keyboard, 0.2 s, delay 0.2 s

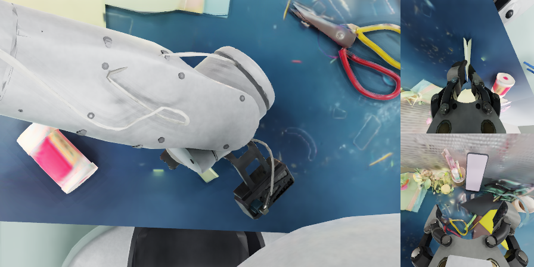R 440 652 319, -11 57 81, 99 1 13, 121. L 102 787 73, 5 100 -5, -72 1 -70, 2. Camera 838, 15 98 11, 99 -15 0

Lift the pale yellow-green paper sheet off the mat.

L> z35
